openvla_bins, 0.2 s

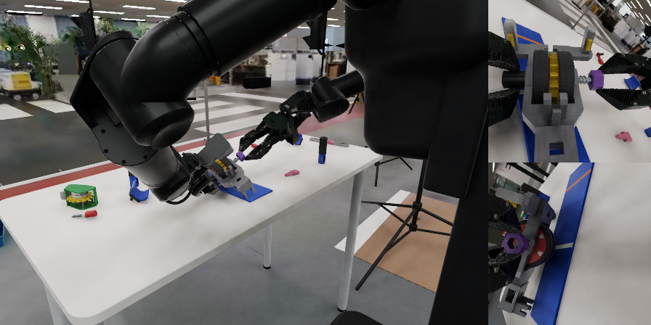R -2 -24 995, -74 64 -21, 63 55 -56, 27. L -100 55 957, 18 12 98, 67 71 -21, 24. Camera 403, 0 -94 -34

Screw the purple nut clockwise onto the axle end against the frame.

126 130 127 128 128 128 0 128 128 128 128 128 128 0
